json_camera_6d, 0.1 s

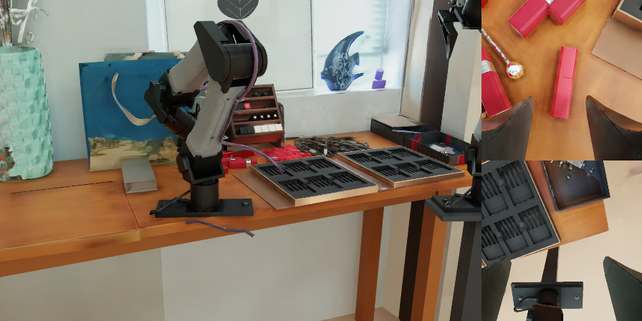R 575 -275 1288, -2 68 73, 100 0 2, 87. L -84 -3 1279, 50 38 78, 78 19 -59, 48. Camera 444, 0 -95 -31
{"right": {"position": [0.575, -0.275, 1.288], "rotation": [-0.015, -0.732, 0.682, 1.000, -0.001, 0.021], "gripper": 0.087}, "left": {"position": [-0.084, -0.003, 1.279], "rotation": [0.374, -0.905, 0.201, 0.781, 0.190, -0.595], "gripper": 0.048}}

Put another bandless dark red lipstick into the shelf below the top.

{"right": {"position": [0.575, -0.275, 1.288], "rotation": [-0.016, -0.732, 0.681, 1.000, -0.001, 0.022], "gripper": 0.087}, "left": {"position": [-0.078, -0.003, 1.278], "rotation": [0.348, -0.920, 0.180, 0.775, 0.175, -0.607], "gripper": 0.038}}
